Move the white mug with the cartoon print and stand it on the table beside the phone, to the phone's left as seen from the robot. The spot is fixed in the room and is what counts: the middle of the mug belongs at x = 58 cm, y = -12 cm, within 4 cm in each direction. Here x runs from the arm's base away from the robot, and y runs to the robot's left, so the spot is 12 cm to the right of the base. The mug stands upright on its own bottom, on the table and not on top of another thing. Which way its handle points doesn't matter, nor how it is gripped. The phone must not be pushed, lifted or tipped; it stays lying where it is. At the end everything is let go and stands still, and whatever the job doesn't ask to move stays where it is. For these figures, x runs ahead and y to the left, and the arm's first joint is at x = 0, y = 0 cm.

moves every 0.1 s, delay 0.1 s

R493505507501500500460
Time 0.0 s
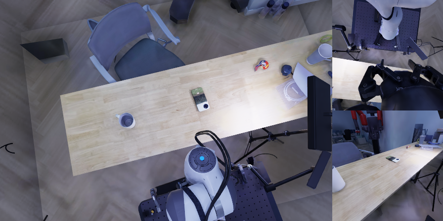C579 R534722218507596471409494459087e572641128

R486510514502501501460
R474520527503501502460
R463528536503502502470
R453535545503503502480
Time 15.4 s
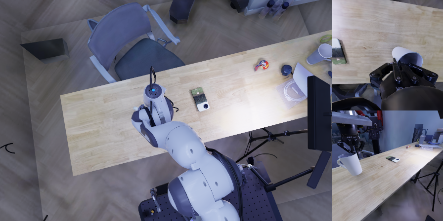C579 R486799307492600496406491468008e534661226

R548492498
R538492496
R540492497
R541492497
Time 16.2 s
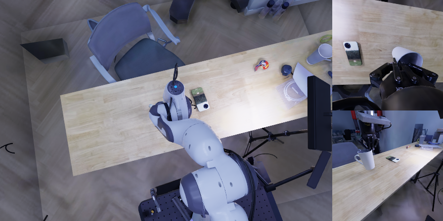C579 R508799310492600496406491468008e542659226

R546492498
R536492496
R538492497
R540493497
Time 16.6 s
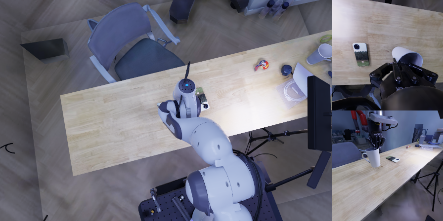C579 R520799312492600497406491468008e547658227

R545493498
R536493496
R538494496
R539496496
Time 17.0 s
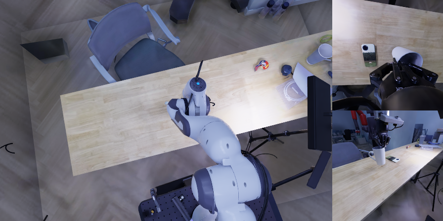C579 R532799314492600497406491468008e551658227

R543497497
R534497496
R530503496
R523509496
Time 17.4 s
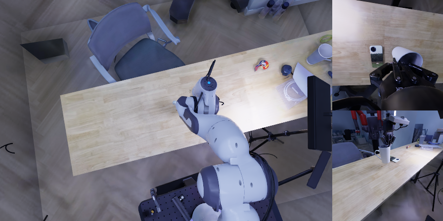C579 R543799316492600497406491468008e555658227

R520513496
R518514497
R513515499
R508514500
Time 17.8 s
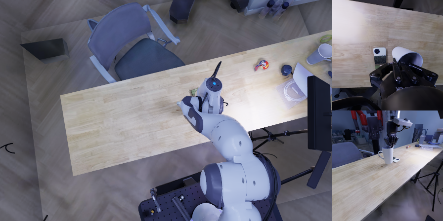C579 R548801315492600497406491468008e557659228

R504513501
R503512501
R503508502
R503507502
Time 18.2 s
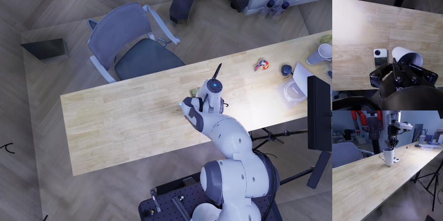C579 R549806314492600497406491468008e558661230

R503506502
R503506502
R503507501
R503505501
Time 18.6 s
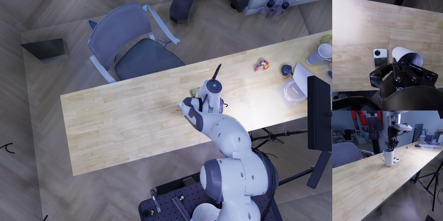C579 R549807315492600497406491468008e558662231

R503504501
R503502501
R502501501
R502501501
R503501501
R502501500
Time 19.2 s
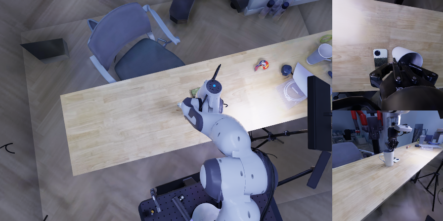C579 R549808315492600497406491468008e558663231

R502501500
hold
hold
R501501499500500500535
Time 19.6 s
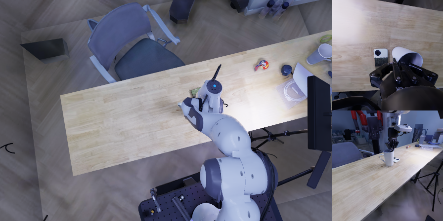C579 R550808315492600497406491468008e558663231

R501501499500500500535
R501500499500500500533
R500500498500500500524
R499494498500500500514
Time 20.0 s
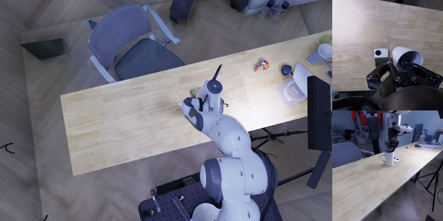C579 R550808315492600498406491468034e558663231

R499488498500500500505
R499473498
R499458497
R499445495
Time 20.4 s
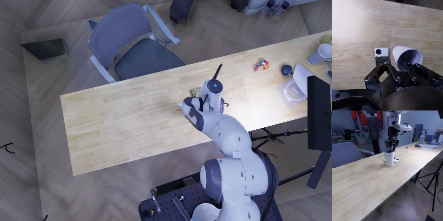C579 R550806317492600499406492468044e558662230

R499438491
R499443487
R500451485
R500469484497500500500
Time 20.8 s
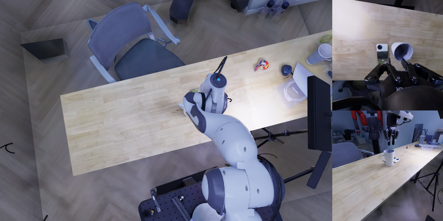C579 R550790319491600500406492467044e558655224

R500484484497501500500
R500494485497501500500
R500498487497501499500
R501498488497501499500
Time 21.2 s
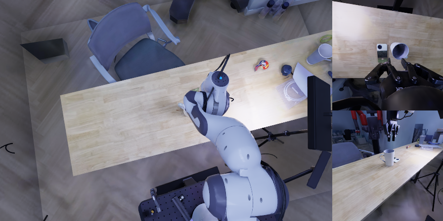C579 R550785318491600500406492467044e558651221

R501497490
R501496491
R500496494
R500497496
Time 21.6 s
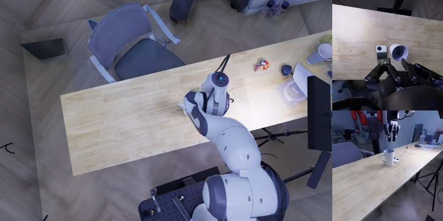C579 R550785316491600498406491467044e558651221

R500498498
hold
hold
R501501501
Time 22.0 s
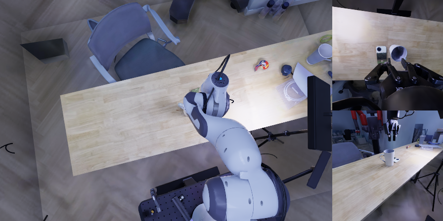C579 R550784315491600497406491468044e557650220

R501501501
R501501501
R501501501
hold
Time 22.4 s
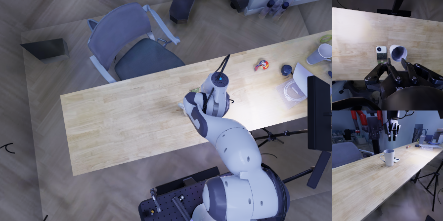C579 R550784315492600497406491468044e557650220

hold
hold
hold
hold
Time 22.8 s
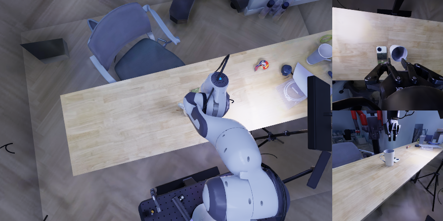C579 R550784314492600497406492468044e557650220

hold
hold
hold
hold
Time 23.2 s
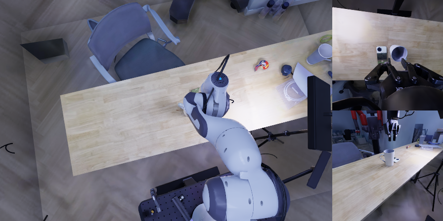C579 R550784314492600497406492468044e557650220

hold
hold
hold
hold
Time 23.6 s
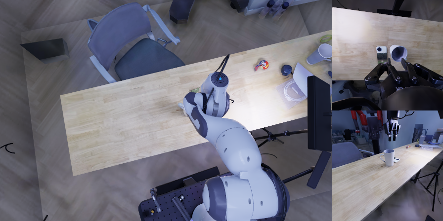C579 R550784314492600497406492468044e557650220

done
